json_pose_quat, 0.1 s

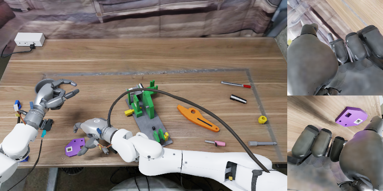R 388 263 54, -17 48 -86, -96 -28 3, 85, tips -55 -113 235, -55 -217 235, -14 -141 137, 7 -140 130, 21 -146 122. L 549 272 192, 33 -91 -27, 87 40 -28, 30, tips -60 150 219, -60 189 219, -25 149 131, -6 151 126, 10 156 118. Camera 37 28 877, 57 -1 -82, -3 -100 0
{"right": {"position": [0.388, 0.263, 0.054], "rotation": [0.148, -0.770, 0.581, 0.220], "gripper": 0.085, "thumb": [-0.055, -0.113, 0.235], "index": [-0.055, -0.217, 0.235], "middle": [-0.014, -0.141, 0.137], "ring": [0.007, -0.140, 0.130], "little": [0.021, -0.146, 0.122]}, "left": {"position": [0.549, 0.272, 0.192], "rotation": [0.440, 0.355, 0.712, -0.416], "gripper": 0.030, "thumb": [-0.060, 0.150, 0.219], "index": [-0.060, 0.189, 0.219], "middle": [-0.025, 0.149, 0.131], "ring": [-0.006, 0.151, 0.126], "little": [0.010, 0.156, 0.118]}}

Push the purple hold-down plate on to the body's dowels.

{"right": {"position": [0.393, 0.268, 0.050], "rotation": [0.150, -0.772, 0.581, 0.212], "gripper": 0.087, "thumb": [-0.055, -0.114, 0.236], "index": [-0.055, -0.216, 0.236]}, "left": {"position": [0.550, 0.280, 0.195], "rotation": [0.446, 0.347, 0.708, -0.423], "gripper": 0.033}}
